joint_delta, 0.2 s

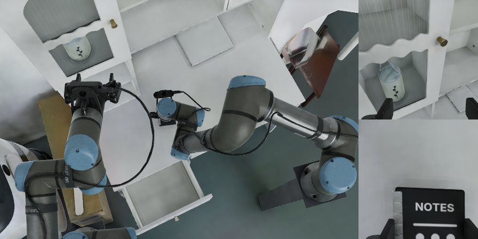R joints -30 -154 -90 -21 82 67, 486 32 49, 17 -2 -98, -14 -99 0, 81. L joints -101 -63 -109 -42 88 2, 436 227 849, 82 -21 -53, -26 -97 0, 88. Camera -47 116 2037, 24 -7 -97, -27 -96 0

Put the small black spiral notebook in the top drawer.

R502508493498500501485 L500500500500500500499
